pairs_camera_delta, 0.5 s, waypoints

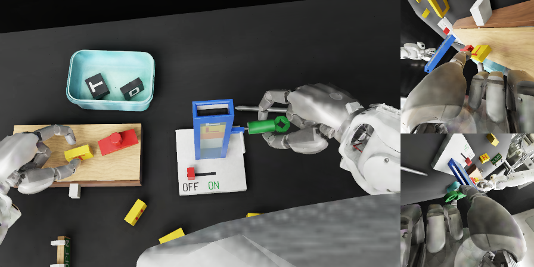R 110 -10 763, -61 29 74, 8 95 -31, 16, tips -42 -84 194, -42 -109 196, -24 -79 96, -4 -83 91, 16 -88 80. L -234 34 825, 68 0 73, -32 -90 30, 29, tips -45 75 197, -44 112 196, -25 76 99, -5 79 94, 14 82 84. Camera 871, 0 -31 -95

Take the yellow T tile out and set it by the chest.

R: position x=+0 y=+0 z=+0 rotation rx=+0.0 ry=-0.1 rz=+0.1 grip=-6 thumb thumb_x=+0 thumb_y=+1 thumb_z=+0 index index_x=+0 index_y=+1 index_z=+0 little little_x=+0 little_y=+0 little_z=+0 | L: position x=-15 y=-6 z=-35 rotation rx=-0.1 ry=-0.2 rz=+0.0 grip=+3 thumb thumb_x=+0 thumb_y=+0 thumb_z=+0 index index_x=+0 index_y=+0 index_z=+0
